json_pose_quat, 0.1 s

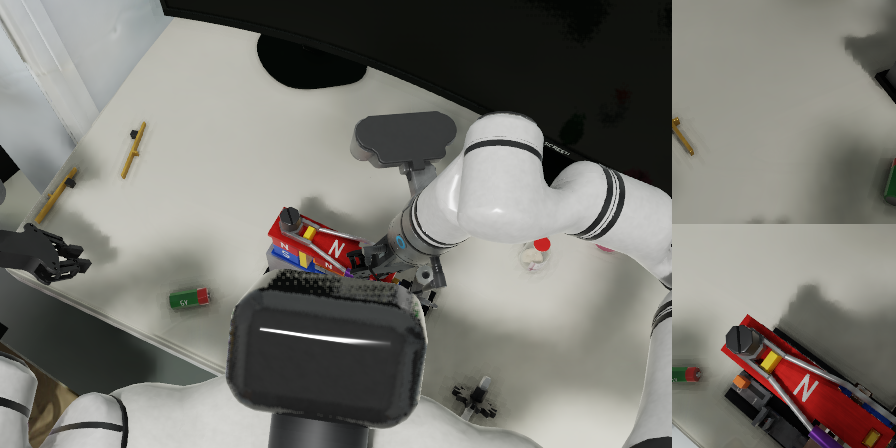R 261 -24 210, 10 26 -96, 34 -92 -21, 16. L 264 363 118, 28 -49 -82, -72 -67 16, 19. Camera -44 -20 981, 42 5 -91, 13 -99 0
{"right": {"position": [0.261, -0.024, 0.210], "rotation": [0.122, -0.977, -0.163, -0.072], "gripper": 0.016}, "left": {"position": [0.264, 0.363, 0.118], "rotation": [0.185, 0.885, -0.358, 0.233], "gripper": 0.019}}

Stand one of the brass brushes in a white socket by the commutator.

{"right": {"position": [0.258, -0.033, 0.204], "rotation": [0.181, -0.981, -0.007, -0.068]}, "left": {"position": [0.296, 0.415, 0.098], "rotation": [0.108, 0.931, -0.282, 0.204], "gripper": 0.013}}
